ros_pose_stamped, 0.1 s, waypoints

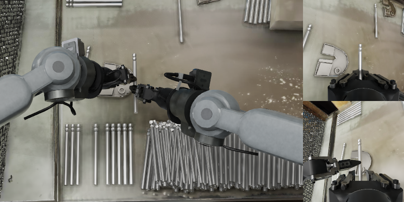R 513 -20 81, 44 53 -73, 3 -82 -58, 28. L 537 -11 83, 27 -48 -83, 2 -86 50, 10. Camera 112 -49 1229, 31 -1 -95, -2 -100 0
right_pose: {position: {x: 0.5134, y: -0.0203, z: 0.0807}, orientation: {x: -0.927, y: 0.055, z: -0.219, w: 0.299}}
right_gripper: {position: 0.0283}
left_pose: {position: {x: 0.5369, y: -0.0111, z: 0.0829}, orientation: {x: 0.957, y: 0.047, z: 0.129, w: 0.257}}
left_gripper: {position: 0.0096}

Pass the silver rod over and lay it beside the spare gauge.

right_pose: {position: {x: 0.5149, y: -0.0175, z: 0.0769}, orientation: {x: -0.930, y: 0.055, z: -0.217, w: 0.293}}
right_gripper: {position: 0.0000}
left_pose: {position: {x: 0.5366, y: -0.0111, z: 0.0831}, orientation: {x: 0.957, y: 0.047, z: 0.129, w: 0.257}}
left_gripper: {position: 0.0000}
